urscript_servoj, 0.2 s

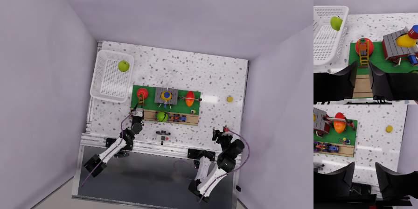R joints -28 48 62 -61 -27 -25, 207 -337 236, 74 12 -66, 15 -99 -1, 56. L joints -40 61 21 19 -38 -12, 297 183 128, 96 1 -28, 0 -100 -3, 30. Camera 274 52 1429, 4 1 -100, 13 -99 -1
servoj([-0.4803, 0.8378, 1.0797, -1.0734, -0.4765, -0.4391]) # right
rq_move(90) # right
servoj([-0.6984, 1.0670, 0.3728, 0.3236, -0.6693, -0.2116]) # left
rq_move(166) # left

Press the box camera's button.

rq_move(91) # right
servoj([-0.6980, 1.0635, 0.3888, 0.3227, -0.6711, -0.2127]) # left
